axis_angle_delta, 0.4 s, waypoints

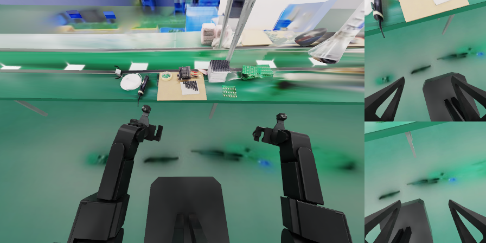R 441 -385 95, 45 -11 -88, -26 -97 -1, 99. L 468 178 133, 55 -15 -82, -26 -96 0, 99. Base. Camera 216 27 632, 50 0 -87, 0 -100 0

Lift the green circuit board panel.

right position: 0.0 0.0 0.0
left gripper: 9.9
base: 2.0 0.4 0.0
